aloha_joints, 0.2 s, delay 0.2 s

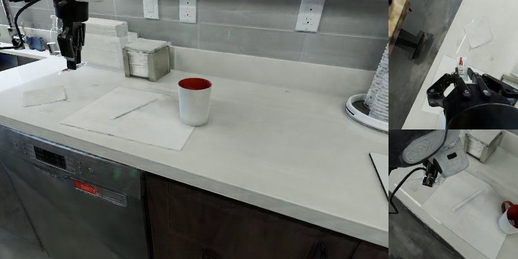R joints 0 11 5 -108 13 120 58, 602 96 152, -2 22 -97, 87 49 9, 34. Camera 139 -476 352, 78 35 -52, 43 -90 2
[-0.001, 0.190, 0.082, -1.889, 0.224, 2.092, 1.011, 0.39]

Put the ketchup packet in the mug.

[-0.052, 0.174, 0.003, -1.809, -0.046, 2.120, 0.855, 0.00]
